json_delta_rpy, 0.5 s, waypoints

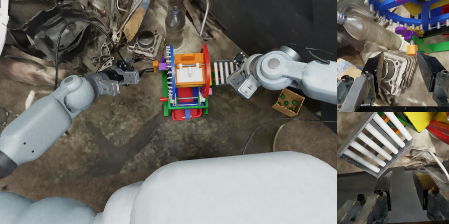R 458 -223 301, 47 5 -88, 59 72 36, 28. L 497 108 259, 50 -63 -60, -78 -3 -62, 42. Camera 104 48 1194, 22 -2 -98, -9 -100 0

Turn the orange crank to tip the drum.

{"right": {"position": {"x": -24.9, "y": -55.9, "z": -50.9}, "rotation": {"roll": -2.1, "pitch": -0.3, "yaw": -1.1}}, "left": {"position": {"x": -5.0, "y": 9.3, "z": -79.2}, "rotation": {"roll": 2.9, "pitch": -16.7, "yaw": 2.5}}}
